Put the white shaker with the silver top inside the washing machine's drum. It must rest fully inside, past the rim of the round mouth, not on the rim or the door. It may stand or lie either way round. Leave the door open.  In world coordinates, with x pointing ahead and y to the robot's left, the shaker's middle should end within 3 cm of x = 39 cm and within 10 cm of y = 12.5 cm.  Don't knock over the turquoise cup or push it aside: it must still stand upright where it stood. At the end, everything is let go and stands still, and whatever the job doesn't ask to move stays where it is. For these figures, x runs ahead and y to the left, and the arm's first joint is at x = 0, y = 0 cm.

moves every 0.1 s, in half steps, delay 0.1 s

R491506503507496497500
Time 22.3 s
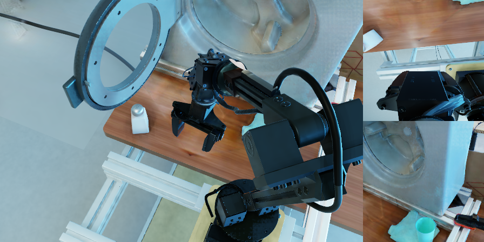C558 R504643329488597479413500549050

R482510511515492492500
R471516516528482488500
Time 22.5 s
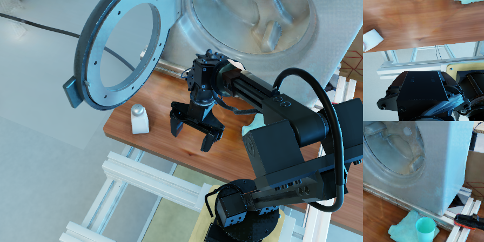C558 R502644330490598483412499548050

R465520517537474483500
R464522513539470482500
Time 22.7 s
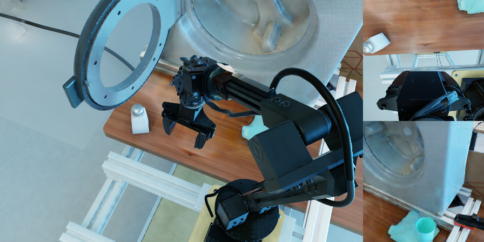C558 R498646332497600497409499542050

R466520511539470484500
R468518509539470486500
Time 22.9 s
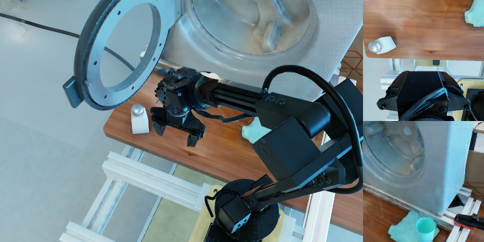C558 R495648333503599512406499533050

R470518510541470486500
R470518512542472488500
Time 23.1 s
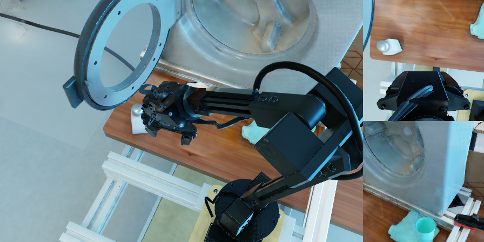C558 R492649335506596527403499524050

R470518512540470490500
R470518512540470492500
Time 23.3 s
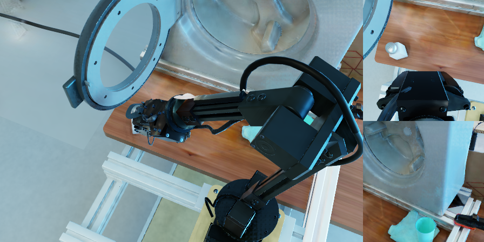C558 R489651337506590543401499516050

R470520512541472494500
R470522512541472494500
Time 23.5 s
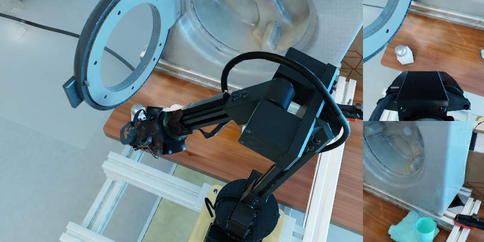C558 R486652339502581558400498507050

R470522513541472494500
R471524518539474496500
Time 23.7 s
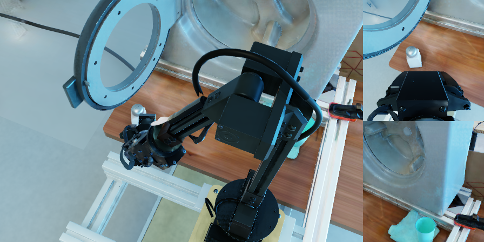C558 R481654340495572569400497496050

R472526522537476498500
R481520517525486496500
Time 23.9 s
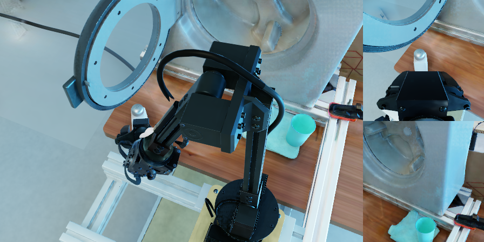C558 R478657342488562578401497487050

R492514513513492496500
R494504511508496499500
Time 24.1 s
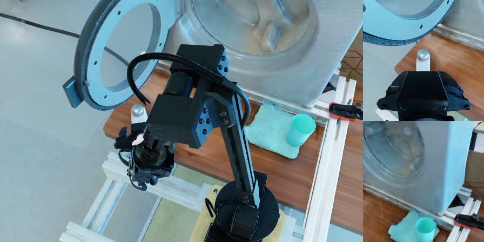C558 R478659342487559579401500484050

R498498510
R499496508
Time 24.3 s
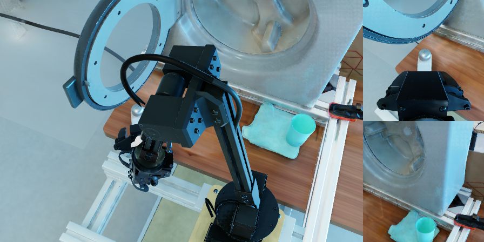C558 R478659342487559580401501483050

R497496506
R499496506
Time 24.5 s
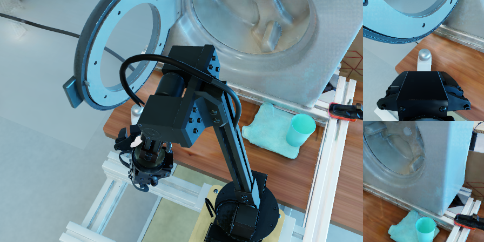C558 R478659342487559580401501483050

R501496508
R501498504
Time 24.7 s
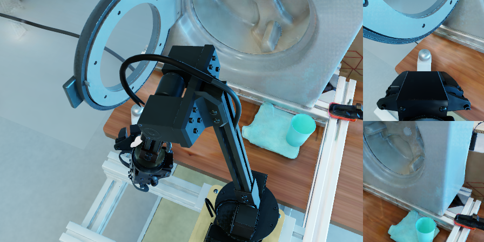C558 R478659342487558580401501483050

hold
hold
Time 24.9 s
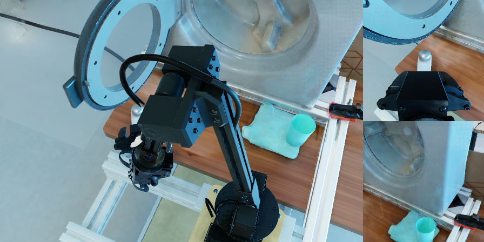C558 R478659343487558580401501483050

hold
R498504512
R498508524
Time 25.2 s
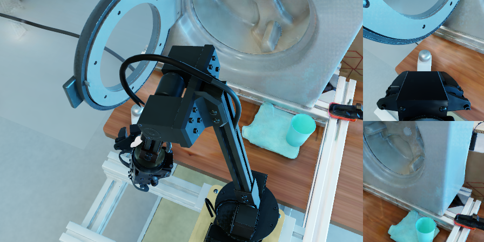C558 R477659343486558580402502481050

R500512538
R499516548
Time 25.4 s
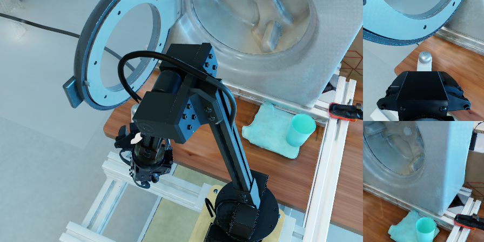C558 R477660346486557581402502481050

R497514544
R500512536
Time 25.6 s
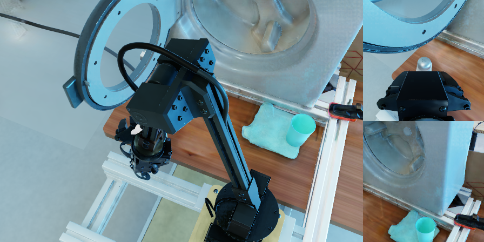C558 R477661351486556582402502482050

R498508524
R498506516
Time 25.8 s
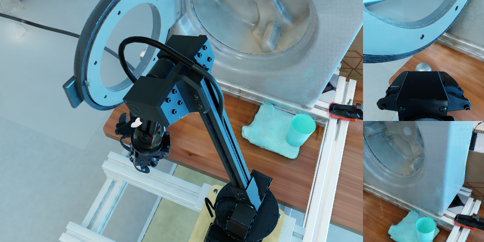C558 R477662354487556582402503482050

R497502508498502502460
R500502502496502501460
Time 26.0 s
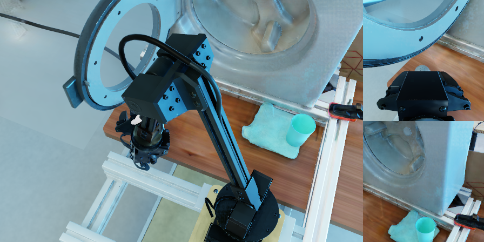C558 R477662355487556582402502483037

R500504500496502501464
R498502500498500502471
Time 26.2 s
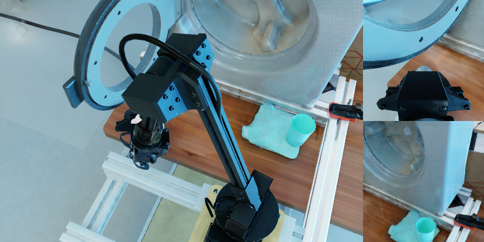C558 R477662355487556582402502483030

R498502500498500502471
R500502500498502502471
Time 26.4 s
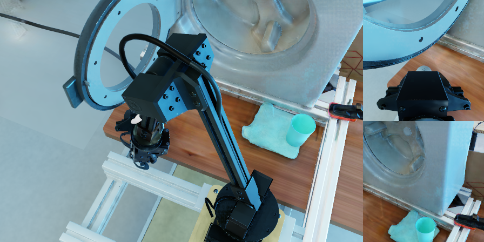C558 R476662355487556582401502483030

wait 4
R503494496
R507486493
R526472488
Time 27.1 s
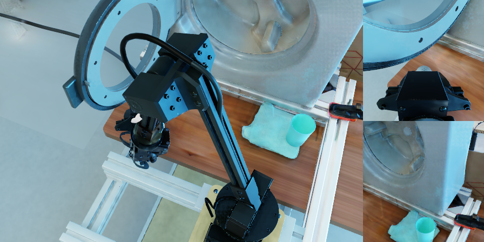C558 R476662355486557581401501483030

R543460484
R569442484
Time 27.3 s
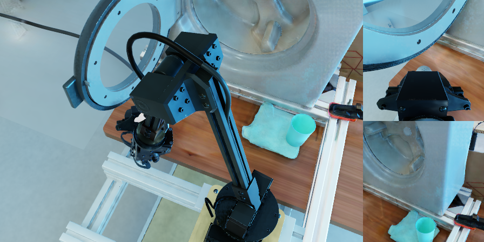C558 R480658353486557581401499484030

R585434489
R591422502504516501490
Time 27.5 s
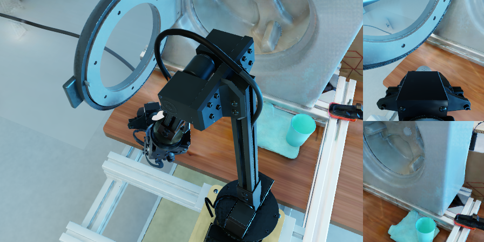C558 R488653352487558580401500484030

R595418511504532499490
R597418525506546503490
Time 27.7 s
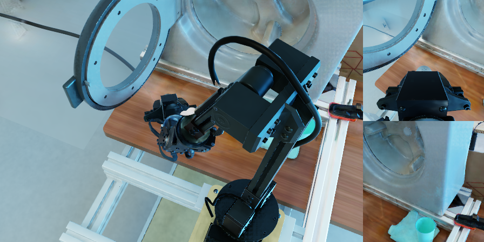C558 R497645353495559581400503492030

R596426535508552503490
R591440553506552503490
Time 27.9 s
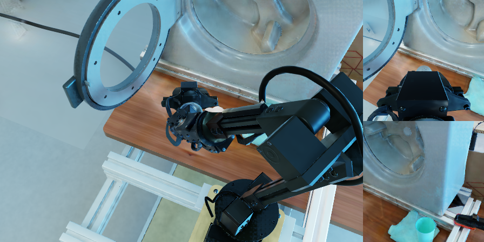C558 R508640355510559580401504510030

R583448566506548501490
R569466563502538498490
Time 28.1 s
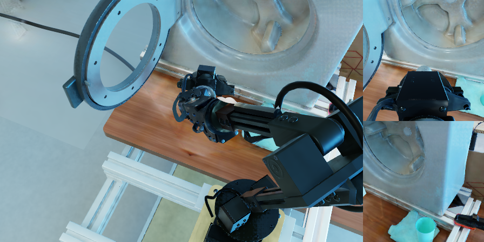C558 R515633362522557579404501526030

R556480557500528498490
R539496538498518498490
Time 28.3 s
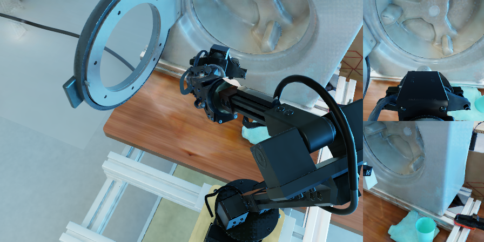C558 R520631368530557577407500536030

R525500524498510498490
R513500510
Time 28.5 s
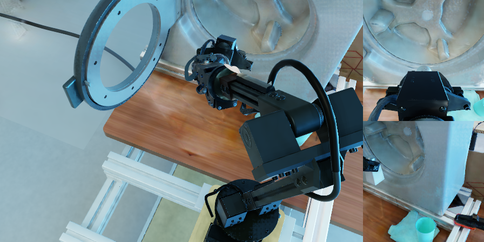C558 R522631370532557576408500539030

R508500501
hold
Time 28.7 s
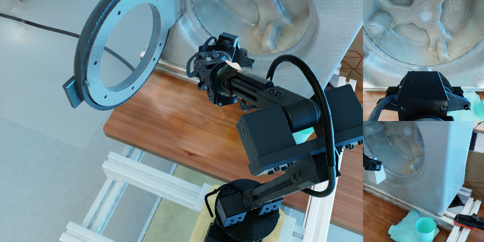C558 R523631371532557575408500540030

hold
hold
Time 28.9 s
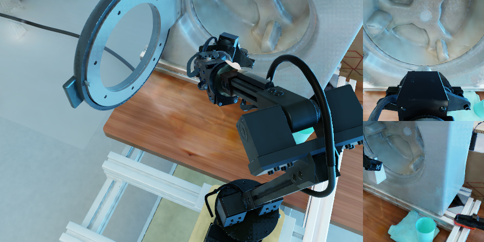C558 R523631371532557575408500539030

R508500511
R514500526
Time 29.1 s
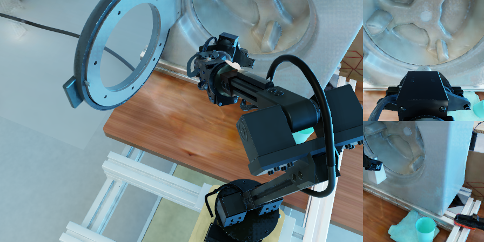C558 R523631371533557575408501540030

R526500553
R537502575
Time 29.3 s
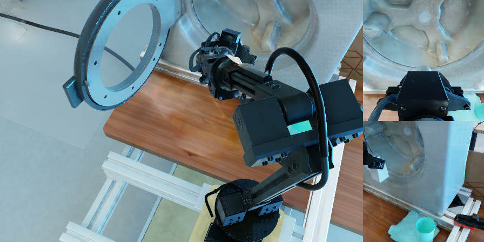C558 R525631376532558575409499540030

R541506577
R539508573
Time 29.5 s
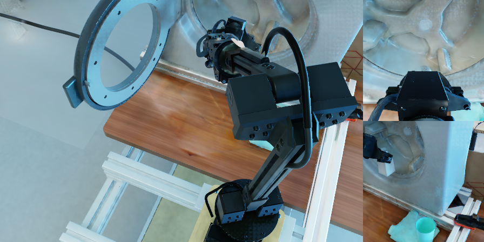C558 R529631384533558575409499541030

R533510560
R528514553
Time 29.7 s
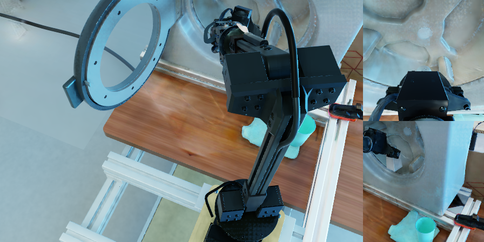C558 R532632391533558575409499541030

R520520538
R514522528
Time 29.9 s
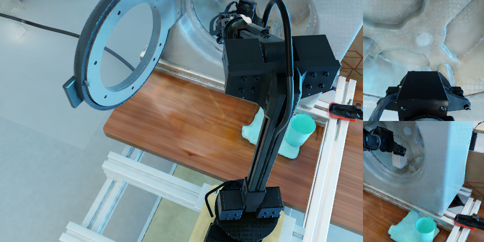C558 R534633395533558575408501540030

R506518515
R503514507
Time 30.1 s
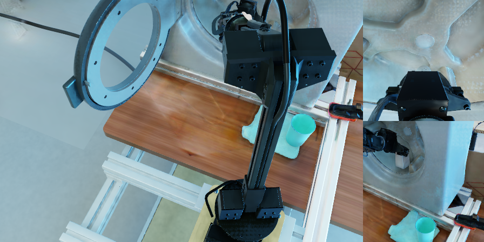C558 R535635397533558574408501540030

R502506502
hold
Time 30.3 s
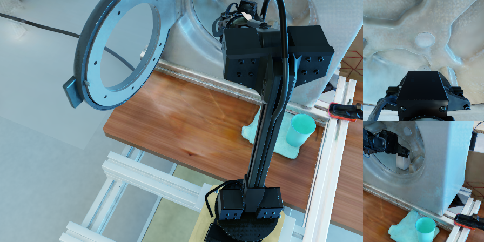C558 R535636397533558574408501540030

hold
hold
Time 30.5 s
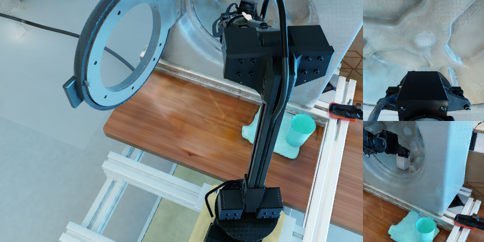C558 R535636397533558574408501540030

R500500500500500498521
R500500500500500500521
R500500500500500500517
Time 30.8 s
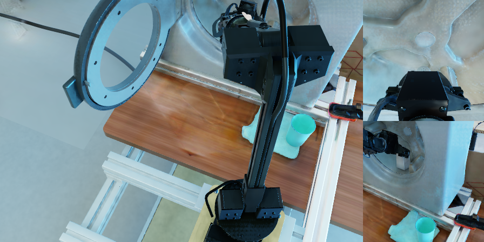C558 R535636397533558575408501540047

hold
hold
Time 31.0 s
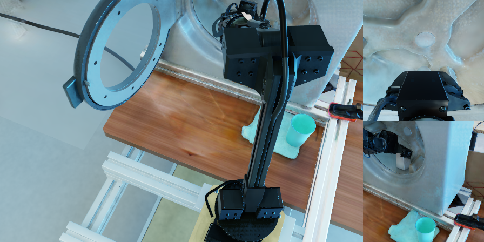C558 R535636397533558575408501540049

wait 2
R497498491
R494496485
R485490463
R478486444
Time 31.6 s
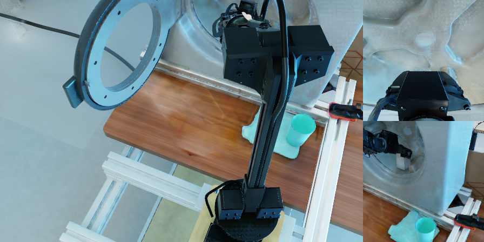C558 R535636395533558574408501540049

R466478420
R458476406
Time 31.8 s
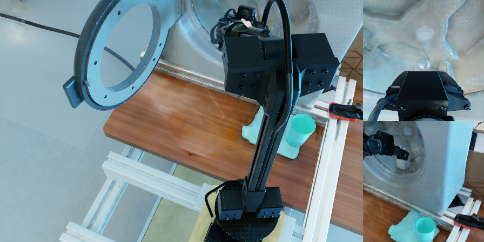C558 R532634388533558574408501540049

R460478409
R466480422
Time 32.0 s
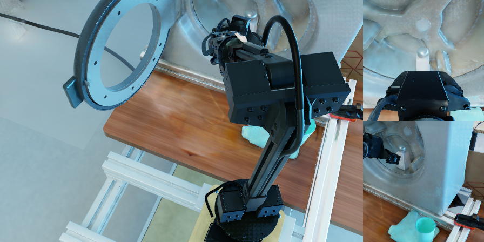C558 R527632379533558575408500540049

R474486443
R483492463
